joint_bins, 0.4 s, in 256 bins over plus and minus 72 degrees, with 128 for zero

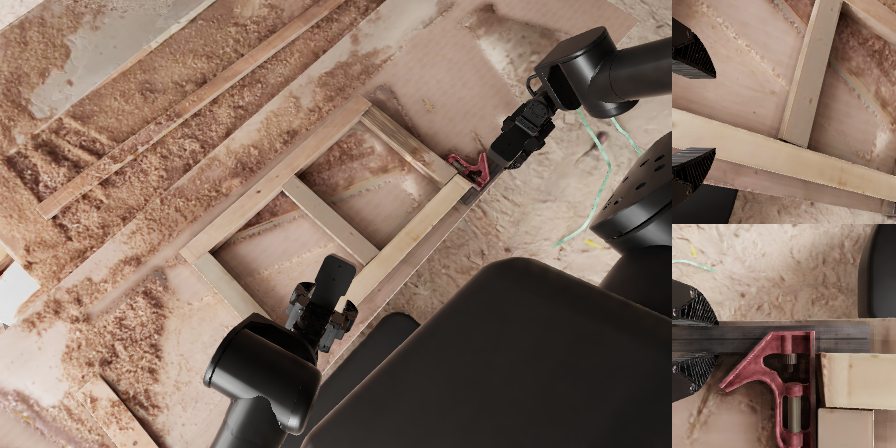R joints -10 -81 64 -74 4 -8 30, 192 -589 13, 1 0 -100, 100 0 1, 23. L joints -23 23 -68 -120 25 76 3, 252 -79 92, 20 -44 -88, -95 -30 -6, 63. Camera 139 22 940, 23 -24 -94, -73 -69 0

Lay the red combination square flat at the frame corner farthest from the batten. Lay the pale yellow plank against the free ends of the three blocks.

128 128 128 128 128 128 128 0 161 128 168 112 134 138 148 190
